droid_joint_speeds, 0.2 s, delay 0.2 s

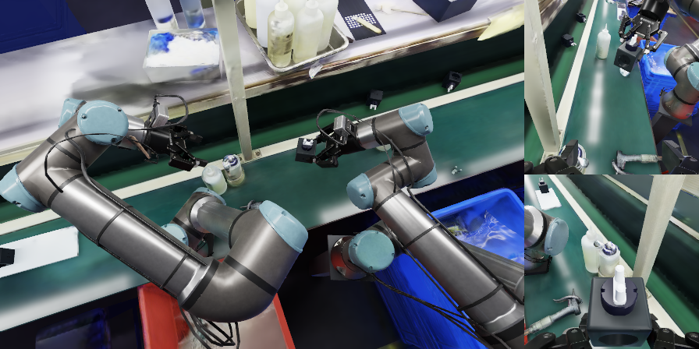R joints -59 -54 -137 -48 122 -221, 286 -123 307, 11 68 -72, 99 -15 1, 58. L joints -32 -50 -112 -147 62 -46, 237 192 381, 12 -72 -69, -92 -34 19, 88. Camera -100 2 1018, 39 3 -92, 3 -100 -2

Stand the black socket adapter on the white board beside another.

[0.30, 0.04, 0.01, 0.00, -0.10, 0.15, 0.80, -0.76, 0.02, -0.21, 0.58, -0.42, -0.38, 0.00]
